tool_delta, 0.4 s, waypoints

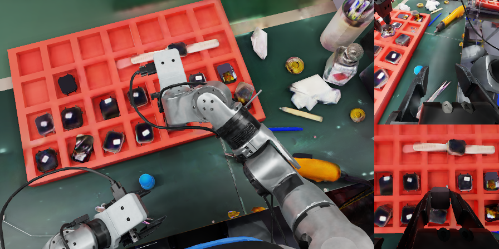R -32 654 272, -14 86 49, 97 1 26, 34. L -63 637 39, 70 58 42, 52 -1 -85, 49. Camera 716, 0 96 30, 100 0 0

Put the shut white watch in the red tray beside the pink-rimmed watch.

R519501509490505513489 L500500500500500500501
